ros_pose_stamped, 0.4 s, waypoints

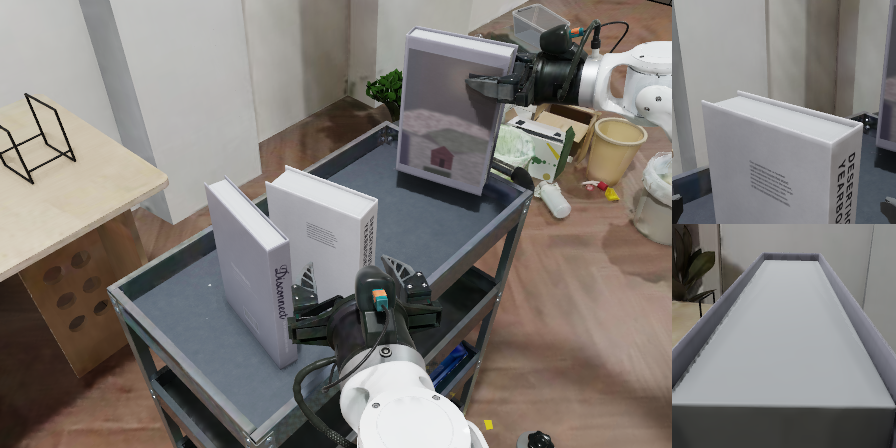R 648 -188 270, 94 30 -18, 31 -95 2, 42. L 508 238 237, 80 -58 -17, -59 -81 -1, 77. Camera 219 536 678, 53 -52 -67, -69 -72 0
right_pose: {position: {x: 0.6480, y: -0.1884, z: 0.2704}, orientation: {x: -0.758, y: -0.124, z: -0.633, w: 0.093}}
right_gripper: {position: 0.0415}
left_pose: {position: {x: 0.5075, y: 0.2376, z: 0.2366}, orientation: {x: 0.726, y: -0.240, z: 0.614, w: 0.197}}
left_gripper: {position: 0.0775}

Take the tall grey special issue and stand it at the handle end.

right_pose: {position: {x: 0.6755, y: -0.1953, z: 0.2364}, orientation: {x: -0.767, y: -0.022, z: -0.641, w: 0.018}}
right_gripper: {position: 0.0000}
left_pose: {position: {x: 0.5282, y: 0.2548, z: 0.2174}, orientation: {x: 0.753, y: -0.135, z: 0.633, w: 0.114}}
left_gripper: {position: 0.0773}
